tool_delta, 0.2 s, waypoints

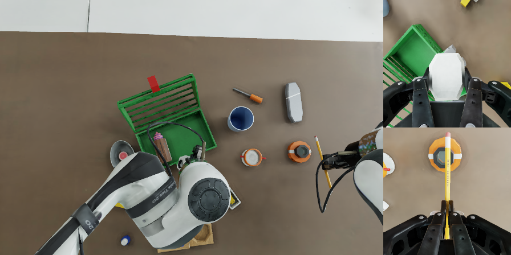R 416 731 0, -14 97 -19, 99 13 -4, 6. L 14 743 0, -7 99 15, -30 13 -95, 53. Camera 875, 2 99 15, 100 -2 0

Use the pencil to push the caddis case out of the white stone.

R510535515494511497494 L498483509498517493460
